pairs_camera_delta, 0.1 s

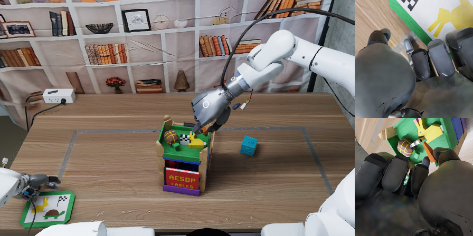R 89 42 948, -2 46 89, 100 -6 6, 12, tips -55 -154 228, -55 -174 228, -28 -136 138, -7 -141 132, 7 -152 120. L -451 245 1102, 69 35 63, -72 40 57, 31, tips -65 147 221, -64 187 220, -32 148 126, -15 158 120, 5 162 111. Camera 963, -1 -73 -68

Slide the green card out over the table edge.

R: position x=-34 y=-6 z=-3 rotation rx=+0.6 ry=+0.6 rz=+0.5 grip=-5 thumb thumb_x=+0 thumb_y=+0 thumb_z=+0 index index_x=+0 index_y=+0 index_z=+0 middle middle_x=+0 middle_y=+0 middle_z=+0 | L: position x=+1 y=+1 z=+0 rotation rx=+0.0 ry=+0.1 rz=-0.1 grip=+3 thumb thumb_x=+0 thumb_y=+0 thumb_z=+0 index index_x=+0 index_y=+0 index_z=+0 middle middle_x=+0 middle_y=+0 middle_z=+0 ring ring_x=+0 ring_y=+0 ring_z=+0
